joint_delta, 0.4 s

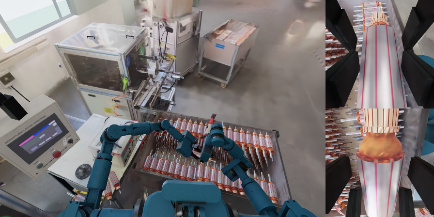R joints 161 -99 45 94 64 -132 13, 419 -154 235, 2 7 -100, -94 33 1, 61. L joints -12 93 35 -65 7 -46 -95, 429 -121 238, -25 -70 -67, -94 34 -1, 46. Camera -116 59 1202, 70 5 -71, 5 -100 -2

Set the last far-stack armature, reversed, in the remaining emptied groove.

R500500500500500500500501 L491499498497498497494454
